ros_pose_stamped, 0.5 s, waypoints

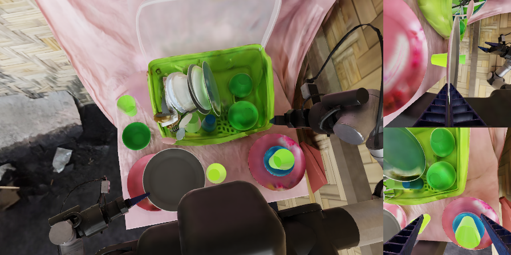R 302 -336 272, 33 19 -92, -18 -95 -26, 103. L 174 174 146, 29 -93 -24, 8 -23 97, 5. Camera 150 17 1076, 24 -5 -97, -22 -98 0
right_pose: {position: {x: 0.3015, y: -0.3356, z: 0.2719}, orientation: {x: -0.975, y: 0.112, z: -0.154, w: 0.117}}
right_gripper: {position: 0.1034}
left_pose: {position: {x: 0.1740, y: 0.1742, z: 0.1458}, orientation: {x: 0.780, y: 0.121, z: 0.092, w: 0.608}}
left_gripper: {position: 0.0052}

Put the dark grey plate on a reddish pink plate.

right_pose: {position: {x: 0.2152, y: -0.3446, z: 0.2072}, orientation: {x: -0.970, y: 0.228, z: 0.074, w: 0.050}}
left_pose: {position: {x: 0.1594, y: 0.2498, z: 0.0974}, orientation: {x: 0.773, y: 0.191, z: 0.144, w: 0.588}}
left_gripper: {position: 0.0000}
